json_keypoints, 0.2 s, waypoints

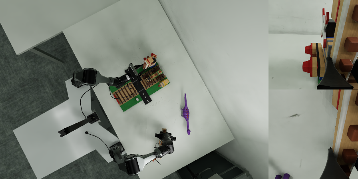R 364 -347 62, 12 14 -98, -78 63 0, 31. L 459 145 120, 98 6 -16, 6 -100 -1, 31. Camera 294 -5 1331, 2 4 -100, 88 -47 0
{"right": {"points": [349.4, -363.9, 180.2, 383.9, -362.9, 62.4, 344.1, -330.7, 62.2]}, "left": {"points": [340.6, 137.4, 139.6, 460.3, 119.3, 119.6, 457.1, 170.5, 120.2]}}

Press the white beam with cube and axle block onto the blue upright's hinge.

{"right": {"points": [349.5, -363.9, 180.1, 371.6, -353.1, 62.2, 356.1, -340.5, 62.2]}, "left": {"points": [340.9, 137.7, 134.6, 459.1, 135.1, 112.0, 457.9, 155.0, 112.0]}}
